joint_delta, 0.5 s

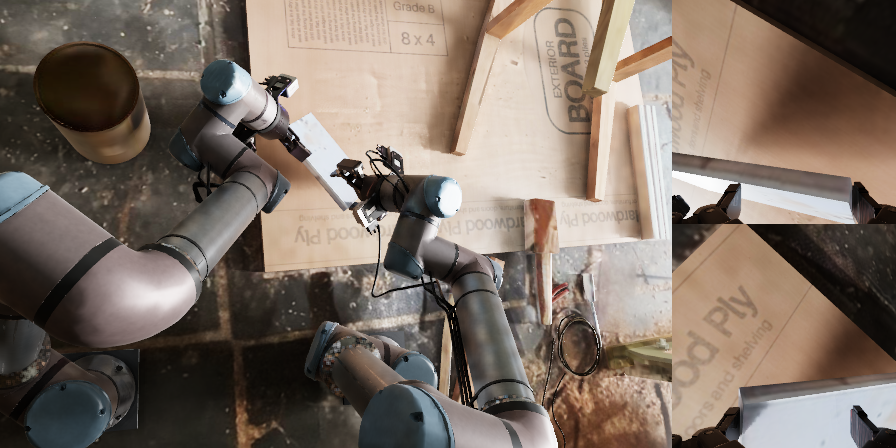R joints 68 -98 141 -139 -66 31, 417 -217 116, 24 33 -91, 74 55 39, 88. L joints 51 -60 104 -156 -119 13, 528 -114 115, -5 -58 -81, 83 43 -36, 88. Camera 189 101 1136, 14 -28 -95, -4 -96 28

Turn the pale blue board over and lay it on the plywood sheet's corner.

R460532408720532318500 L463436541542560337499
